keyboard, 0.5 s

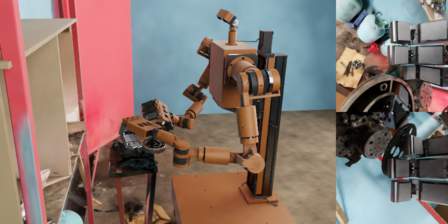R -145 747 1791, -77 63 11, 63 78 -6, 0, tips -135 -64 119, -111 -68 89, -71 -82 98, -52 -109 87. L -136 757 1575, -1 100 0, -99 -1 -13, 0, tips -140 70 117, -118 89 111, -67 85 94, -46 110 85. Camera 923, 0 34 94, 100 0 0

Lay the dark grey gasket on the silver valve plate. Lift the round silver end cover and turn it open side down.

R> a4 f11 s2 l1 L> a1 r4 s1 i3 l2
